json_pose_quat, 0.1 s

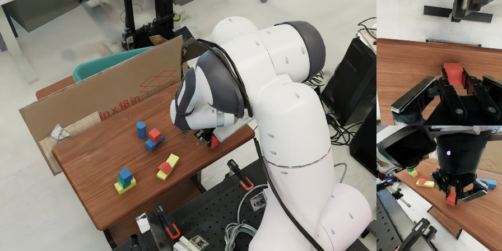R 472 -118 33, -3 -1 -100, -15 99 -1, 29. Camera -125 345 1146, 50 -31 -81, -53 -85 0
{"arm": {"position": [0.472, -0.118, 0.033], "rotation": [0.013, 0.075, -0.997, 0.004], "gripper": 0.029}}

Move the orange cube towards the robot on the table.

{"arm": {"position": [0.468, -0.110, 0.028], "rotation": [0.001, 0.070, -0.998, 0.001], "gripper": 0.000}}
